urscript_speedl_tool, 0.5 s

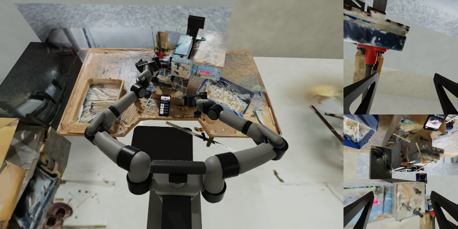R 121 863 655, -17 51 84, -98 -1 -20, 89. L -137 723 816, -5 10 99, -96 29 -8, 89. Camera 1192, 0 86 52, 100 1 0

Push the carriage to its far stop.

speedl(in_tool([0.000, 0.000, 0.000, 0.00, 0.00, 0.00]), a=5) # right
rq_move(3) # right
speedl(in_tool([0.018, 0.011, 0.004, -0.02, 0.01, -0.03]), a=5) # left
rq_move(0) # left
